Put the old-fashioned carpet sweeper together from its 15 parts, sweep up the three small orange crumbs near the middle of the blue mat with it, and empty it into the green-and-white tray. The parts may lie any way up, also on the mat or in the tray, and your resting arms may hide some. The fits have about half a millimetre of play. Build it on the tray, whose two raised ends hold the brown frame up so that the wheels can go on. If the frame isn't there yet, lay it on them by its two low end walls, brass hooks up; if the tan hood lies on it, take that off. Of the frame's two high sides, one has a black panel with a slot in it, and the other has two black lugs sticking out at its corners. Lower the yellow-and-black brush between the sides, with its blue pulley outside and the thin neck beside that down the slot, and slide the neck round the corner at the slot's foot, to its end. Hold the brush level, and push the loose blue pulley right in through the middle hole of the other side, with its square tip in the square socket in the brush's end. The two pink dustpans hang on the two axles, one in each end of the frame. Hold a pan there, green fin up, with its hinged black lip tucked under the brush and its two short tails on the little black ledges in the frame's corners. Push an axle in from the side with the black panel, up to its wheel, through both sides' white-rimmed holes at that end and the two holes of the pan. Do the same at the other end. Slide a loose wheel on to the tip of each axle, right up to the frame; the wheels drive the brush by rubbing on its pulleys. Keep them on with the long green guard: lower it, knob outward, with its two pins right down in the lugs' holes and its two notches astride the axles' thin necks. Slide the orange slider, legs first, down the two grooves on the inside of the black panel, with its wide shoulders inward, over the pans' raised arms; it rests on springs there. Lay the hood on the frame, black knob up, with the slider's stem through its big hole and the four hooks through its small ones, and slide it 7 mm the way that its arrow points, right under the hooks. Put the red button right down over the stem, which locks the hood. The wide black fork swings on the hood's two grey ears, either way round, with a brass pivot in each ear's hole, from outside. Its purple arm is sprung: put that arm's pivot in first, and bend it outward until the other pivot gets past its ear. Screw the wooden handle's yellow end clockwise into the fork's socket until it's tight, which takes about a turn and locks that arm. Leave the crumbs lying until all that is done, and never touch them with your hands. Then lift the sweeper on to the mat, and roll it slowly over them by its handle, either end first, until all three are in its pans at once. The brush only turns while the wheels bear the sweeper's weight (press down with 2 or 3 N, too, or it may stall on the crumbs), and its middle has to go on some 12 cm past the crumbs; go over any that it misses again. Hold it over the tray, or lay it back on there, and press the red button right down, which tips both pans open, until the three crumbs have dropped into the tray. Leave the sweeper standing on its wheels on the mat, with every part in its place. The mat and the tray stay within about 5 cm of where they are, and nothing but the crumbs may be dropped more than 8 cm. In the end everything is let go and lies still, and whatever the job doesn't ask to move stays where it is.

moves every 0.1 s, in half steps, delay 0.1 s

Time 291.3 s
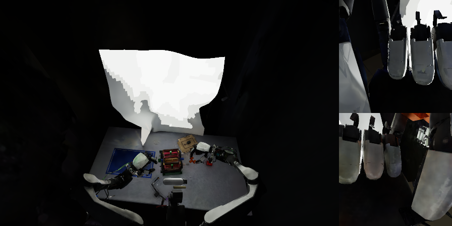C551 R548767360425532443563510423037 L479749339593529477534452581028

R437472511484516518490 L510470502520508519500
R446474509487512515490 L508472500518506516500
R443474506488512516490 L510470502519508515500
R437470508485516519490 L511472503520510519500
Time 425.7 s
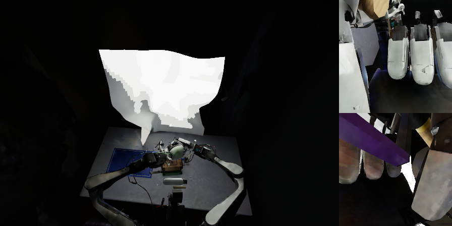C551 R508750364425464444560498420039 L508728364496594535599499514018

R546496539
R553492541503508500500
R561486537501512501500
R565486536501512499500
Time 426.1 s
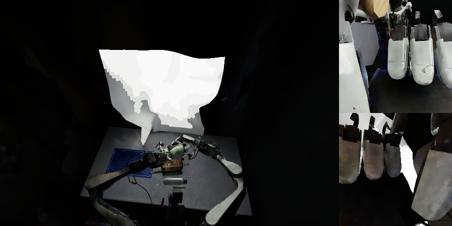C551 R517748370424464446558499418039 L508728364496594535599499514018

R570484536500514497500
R575482538501518499500
R571484533501518499500
R569484532500516497500
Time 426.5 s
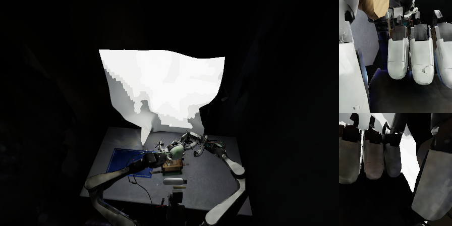C551 R530744377418464455549499413039 L508728364496594535599499514018

R571482530500516497500
R568482530501516499500
R571482533501516499500
R569484532501516499500
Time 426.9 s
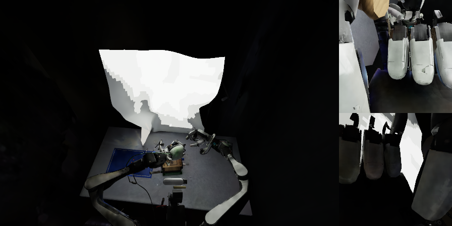C551 R541741382415464462541499409039 L508728364496594535599499514018

R564484529501516499500
R544490519500510497500
R535492514500508497500
R533492516500508500500
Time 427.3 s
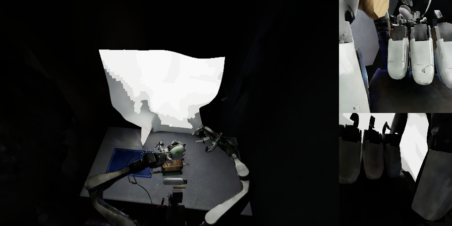C551 R552738387411465470533499405039 L508728364496594535599499514018

R532494514500506500500
R528496513501506499500
R521496511
R515498508500504500500
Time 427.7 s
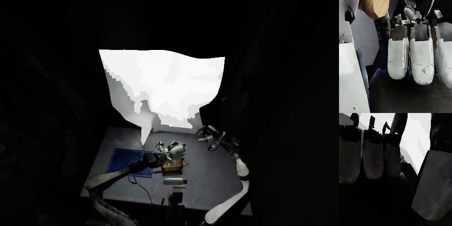C551 R557737390410465473529499404039 L508728364496594535599499514018

R515498508
R514500506499504499500
R515498508
R513498505
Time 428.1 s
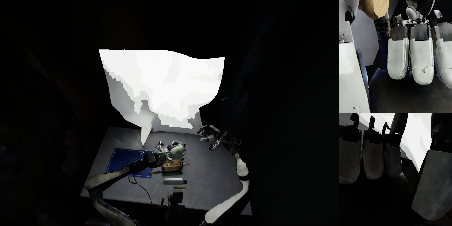C551 R559736391410465474528499404039 L508728364496594535599499514018

R508498503
R504500502
hold
hold
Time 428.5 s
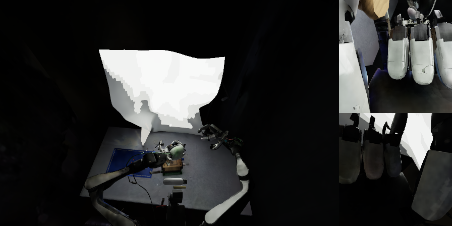C551 R560736391410465476526499404039 L508728364496594535599499514018

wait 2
L496480504
L493460507497498500490
L466450507497488500490
L444440507504480499490
L427452509508474500490
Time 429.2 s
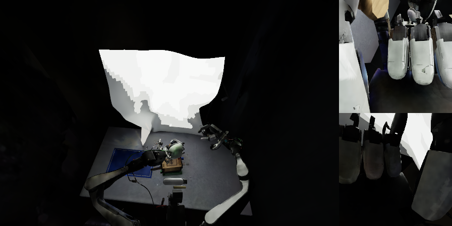C551 R560736391410465476526499404039 L503724363493596528598501520018

L417468513511470501490
L439474513511478498490
L440474511511480498490
L436474510510476496490
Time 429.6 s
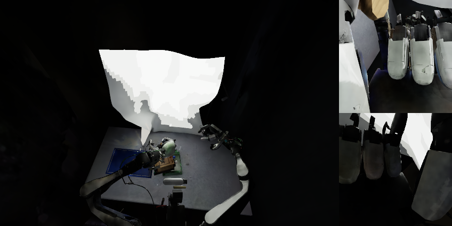C551 R560736391410465476526499404039 L490724364487596526593503536018

L444474510511480498490
L439476510511478501490
L430480509510474499490
L444478510510480499490
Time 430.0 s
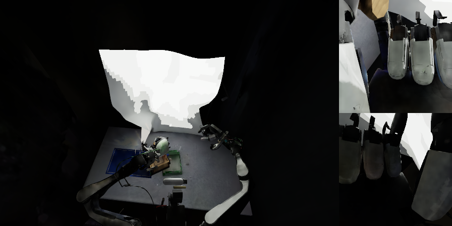C551 R560736391410465476526499404039 L478723364483596523586503550018

L439478513510480499490
L432478511510476499490
L441478510511478501490
L437480511510478502490
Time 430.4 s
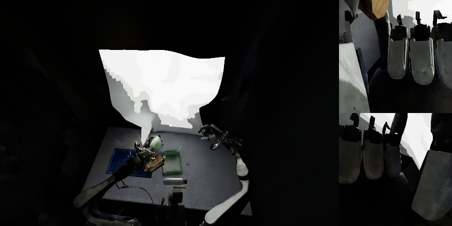C551 R560736391410465476526499404039 L466723364479596521577503563018

L434480511508476500490
L440478511510478499490
L433480512510478502490
L427482512508476500490
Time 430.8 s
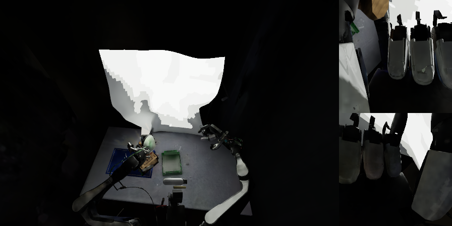C551 R560736391410465476526499404039 L455723364476595518567503574018

L437482511508478500490
L433482510508476503490
L430482509508476503490
L440482511508480503490
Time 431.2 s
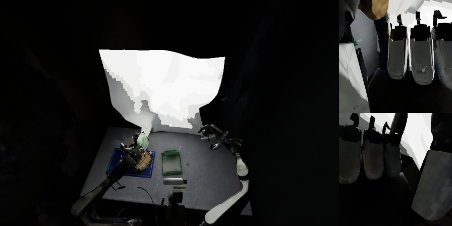C551 R560736391410465476526499404039 L441723365473595513553503585018

L436482510508478503490
L429482511508474503490
L439482510508478503490
L436482510508478503490
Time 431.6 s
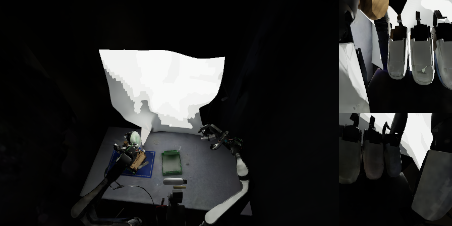C551 R560736391410465476526499404039 L430723365471595510540503591018

L430484509507476502490
L437482511507480505490
L433482510507478505490
L429482511507474505490
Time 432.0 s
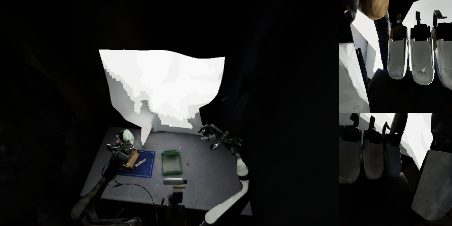C551 R560736391410465476526499404039 L417723365470595505525503597018

L443482511507480505490
L441494510505480506490
L444504510507482505490
L453502510505486506490
